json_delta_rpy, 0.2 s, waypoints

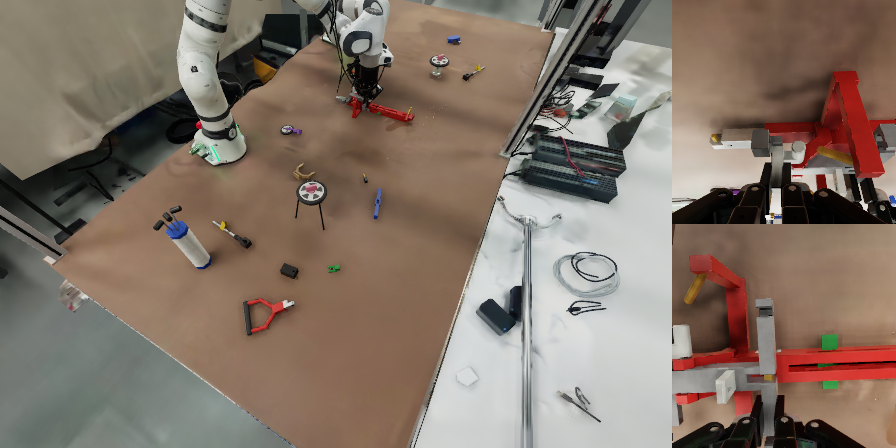R 374 -27 52, -1 -1 -100, 100 2 -1, 13. L 284 36 70, 3 -72 -69, 100 2 2, 11. Camera 855 -1124 852, -29 49 -82, 87 49 -2

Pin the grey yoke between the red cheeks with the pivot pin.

{"right": {"position": {"x": -1.3, "y": 0.5, "z": -0.1}, "rotation": {"roll": 0.1, "pitch": 0.1, "yaw": 0.0}, "grip": 0.27}, "left": {"position": {"x": -0.2, "y": -3.4, "z": 0.6}, "rotation": {"roll": -0.4, "pitch": 0.4, "yaw": 0.0}, "grip": 0.29}}
